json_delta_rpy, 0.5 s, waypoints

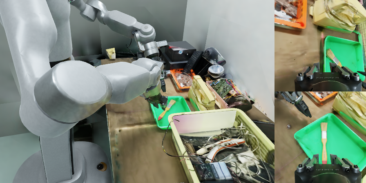R 420 -125 57, 39 38 -84, 70 -72 0, 30. L 486 19 54, 19 -58 -79, -10 -82 57, 28. Camera 152 -798 600, 20 82 -54, 97 -23 0

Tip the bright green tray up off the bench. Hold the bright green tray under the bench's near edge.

{"right": {"position": {"x": 5.0, "y": 0.0, "z": -8.8}, "rotation": {"roll": -0.3, "pitch": -0.2, "yaw": -0.2}, "grip": 0.28}, "left": {"position": {"x": -0.8, "y": -5.7, "z": -5.2}, "rotation": {"roll": -0.1, "pitch": -0.1, "yaw": 0.0}, "grip": 0.26}}
